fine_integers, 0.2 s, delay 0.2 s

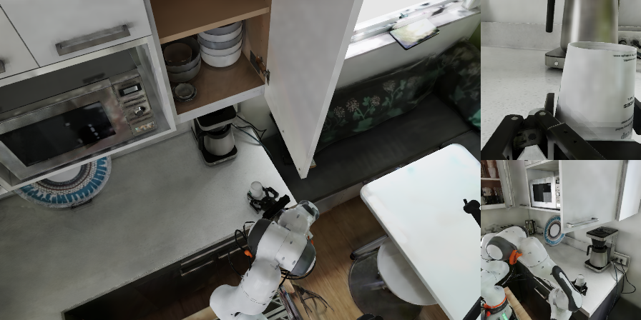R 501 -292 44, 95 30 -6, 30 -95 0, 69. Camera -164 77 1529, 48 -22 -85, -41 -91 0
50068,-29189,4371,-21198,-3266,-19979,6949

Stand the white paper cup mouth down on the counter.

49906,-29084,4447,-21217,-3263,-19976,8632
